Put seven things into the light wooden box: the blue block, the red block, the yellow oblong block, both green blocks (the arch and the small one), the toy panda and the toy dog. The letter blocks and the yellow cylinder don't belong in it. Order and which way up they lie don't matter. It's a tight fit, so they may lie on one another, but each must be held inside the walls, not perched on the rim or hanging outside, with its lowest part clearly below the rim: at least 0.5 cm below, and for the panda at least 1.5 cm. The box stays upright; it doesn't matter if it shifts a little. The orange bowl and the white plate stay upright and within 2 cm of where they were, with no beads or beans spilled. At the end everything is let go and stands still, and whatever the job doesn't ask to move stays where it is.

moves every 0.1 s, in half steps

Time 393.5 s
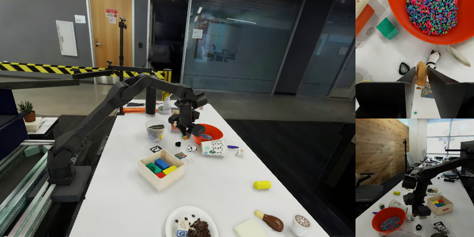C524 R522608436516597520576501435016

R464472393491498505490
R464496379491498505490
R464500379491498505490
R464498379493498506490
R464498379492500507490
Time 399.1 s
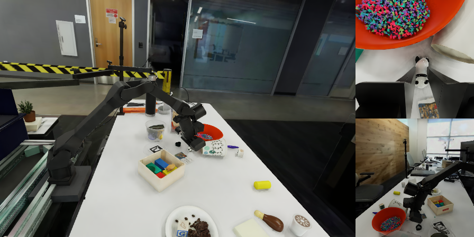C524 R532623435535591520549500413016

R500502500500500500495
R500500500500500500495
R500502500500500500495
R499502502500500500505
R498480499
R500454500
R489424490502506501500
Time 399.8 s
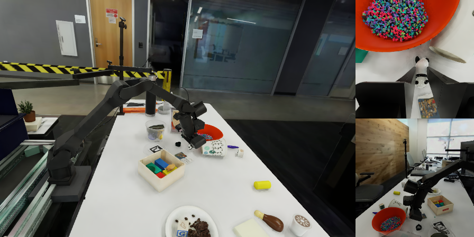C524 R531617434535592520549501413016

R477402483502510501500
R460424457500530504500
R446454437498548508500
R441478424499558506500
R441488424500558504500
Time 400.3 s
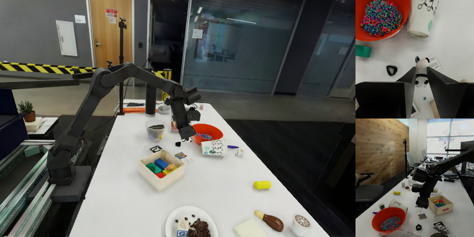C524 R520603422536593507517501402016

R442494425501556503500
R442496426499556502500
R442500425501556498500
R442502425500554496500
R443508427500550496500
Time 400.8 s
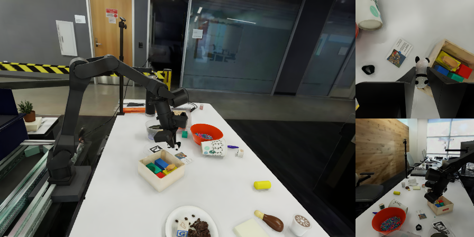C524 R505603403536593489470500405016

R446510431498548495500
R458512447500532496500
R469510461501514498500
R486504482
R496500494
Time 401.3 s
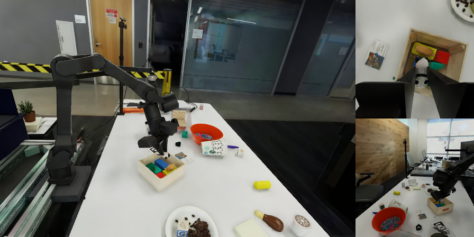C524 R497605393535592481452500412016

hold
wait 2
R502516501
R502532501
R500542500
R502538501
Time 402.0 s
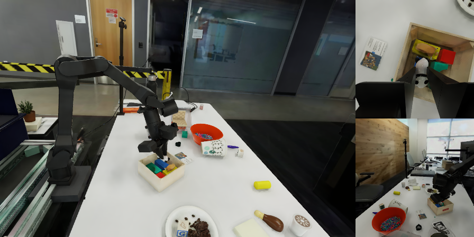C524 R498610393535592482453501412016

R502530501
R500524500
R500512500498502499514
R500506500498502499509
R500502500500500500505
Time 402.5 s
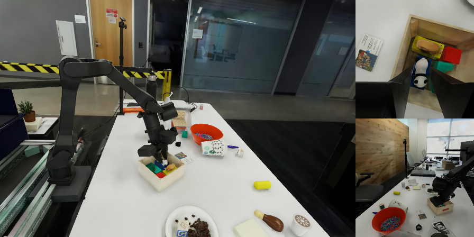C524 R498614393535592481452500412025

hold
hold
hold
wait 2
R500474500
R500448500
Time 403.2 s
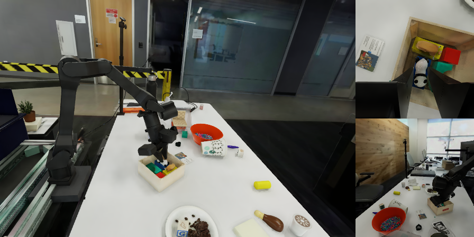C524 R498611393535592481452500412024

R510416527507494499476
R516402551514488498476
R528420586521480497489
R535450609526476497500
R536474621529472498500
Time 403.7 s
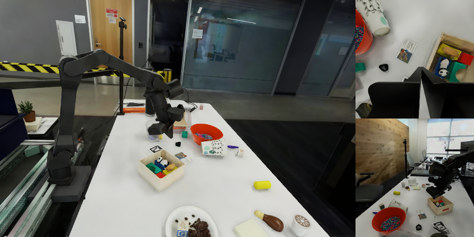C524 R504594411538592500465515408000

R538482622532472497500
R538488622532470497500
R540490622531470495500
R539494624531470495500
R539494629530470496500
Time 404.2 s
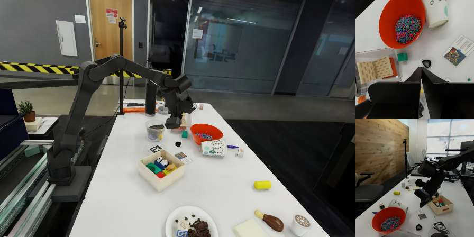C524 R514592442537586535489541409000

R535508618526472497500
R534518606522476495500
R524534566514486498500
R514540535507492499500
R506526511
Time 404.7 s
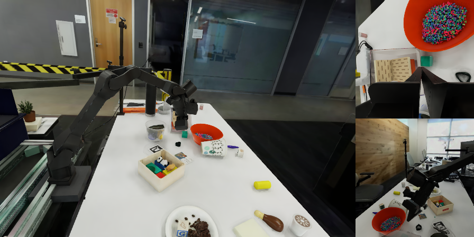C524 R520599460532580551502553415000

R501510503
hold
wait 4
R507522510
R512544521
R517560525
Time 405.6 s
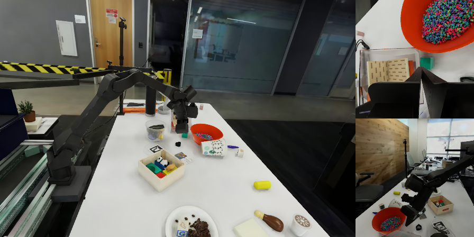C524 R521606463532580551503553415000

R517566525
R515552520
R509542513
R500500500500500500500
R500500500
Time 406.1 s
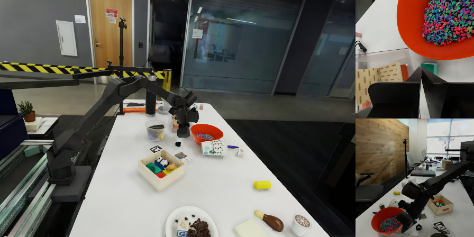C524 R523612466532579552503554416000

R501508494
R508500502
R502498501
hold
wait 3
R501506503499502497500
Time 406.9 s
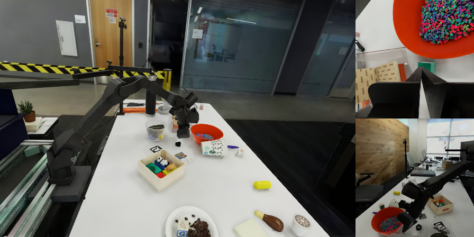C524 R524612465532579552503554416000

R500512504
R499518506
R499516506
R501518503
R500522500
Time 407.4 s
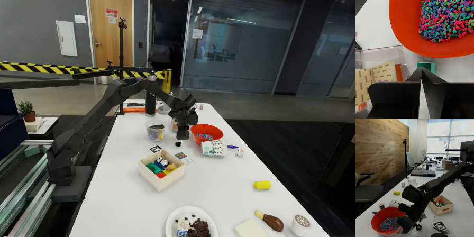C524 R524616466533579551503553415000

R502514496
R500506496
R499504478
R499504464
R500506458
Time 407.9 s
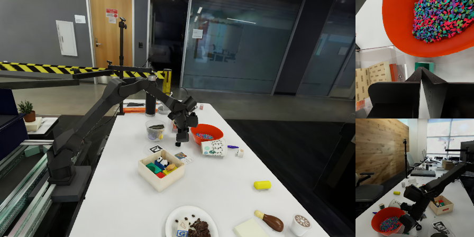C524 R524617462533579552503554416000

R500508458
R498506462
R498506462
R496484476496500503540
R494460489495500502540
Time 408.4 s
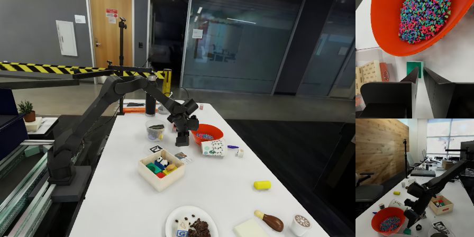C524 R523615454532580550502553415019

R486440491469500505540
R479442484443498509519
R478456481452498508500
R484468486476498504500
R494490493495498502500
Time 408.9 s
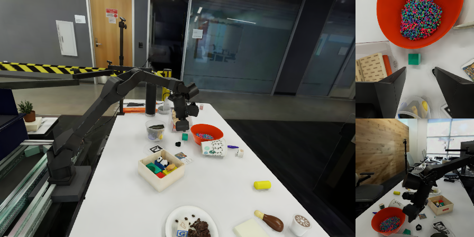C524 R520604451527593526502527404048

R497496496
hold
hold
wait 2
R504514511507500503500
R505526522514498507500
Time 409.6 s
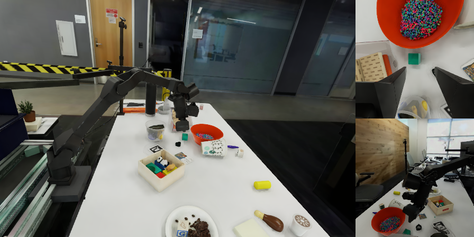C524 R520605452526592529503529404048

R508542530520496509500
R508550530524494511500
R508554526514496507500
R508554521505500503500
R507538514
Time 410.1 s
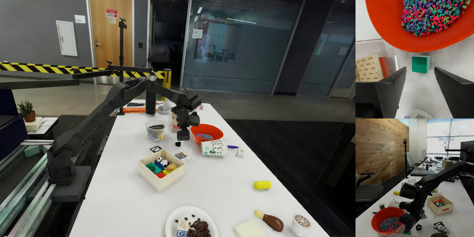C524 R521617458520589540503541409048

R504526511
R503510504500500500471
R501504503500500500471
R502500501500500500483
R502500501500500500492
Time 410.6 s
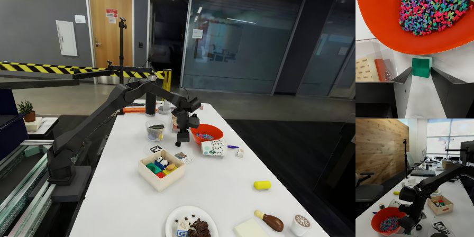C524 R522619459520589540503541409028

R500502500500500500492
R500500500500500500492
R501476498
R499452497
R490424478
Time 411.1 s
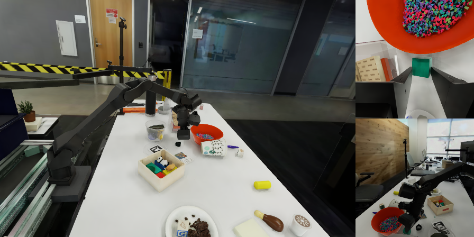C524 R521614458520590540502540408028

R482406458498498499490
R467438423494496499490
R459468399491494500490
R455494388490492502490
R455496388490492502490
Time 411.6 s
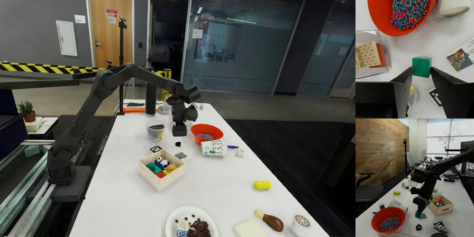C524 R513602437517592536506535407027

R454498390492492503490
R455500393492494503490
R455500393494496504490
R454498390494496504490
R453500388494500504490
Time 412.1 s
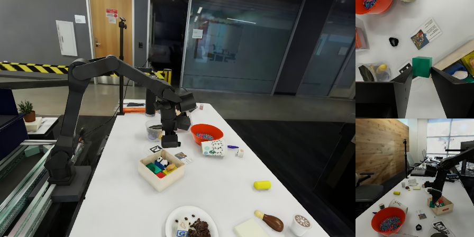C524 R501601409513594531509530405027

R453498388495504502490
R458500396496512503490
R461500404498516504490
R469500428499512502490
R477500450
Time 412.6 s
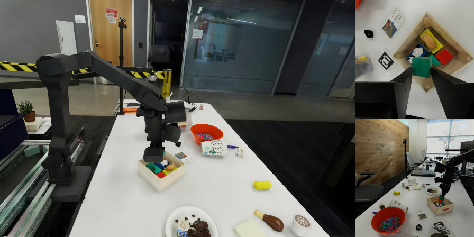C524 R492601387514595528499529404027

R489500477
R496500494
hold
hold
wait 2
R500516500499502502490
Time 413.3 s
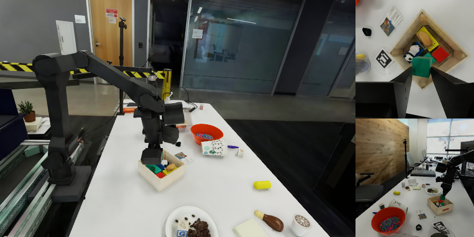C524 R491601385514595528500529404027

R503532499
R502540501
R500540500
R500530500
R500524500
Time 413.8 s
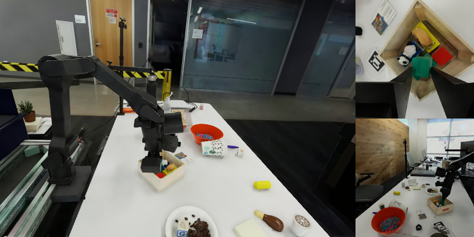C524 R491609385514595528499529404027

R500512500500500500514
R500506500500500500511
R500500500500502500507
hold
hold
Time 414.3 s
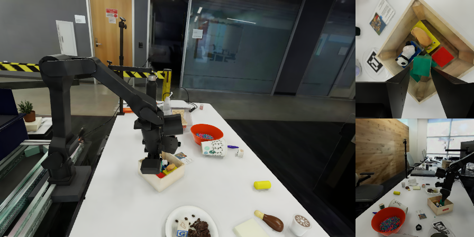C524 R491610385514595528498529404035

hold
hold
R500478500
R500454500
R500430500486496487540
R496420498473494477540
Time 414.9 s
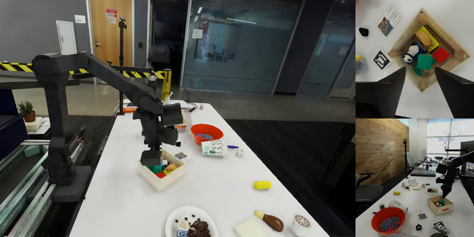C524 R491600385518595523502523403060

R492420498464492463536
R483428499460490457514
R475458502474494470505
R472484503489498486500
R481498502
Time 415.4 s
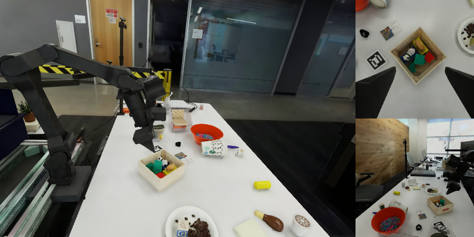C524 R486589385540592505510501401085

R495500502
hold
hold
hold
hold
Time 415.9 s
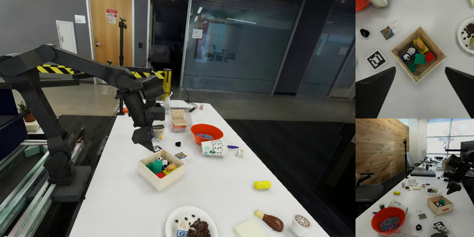C524 R486589385540592504510500401085

hold
hold
hold
hold
hold
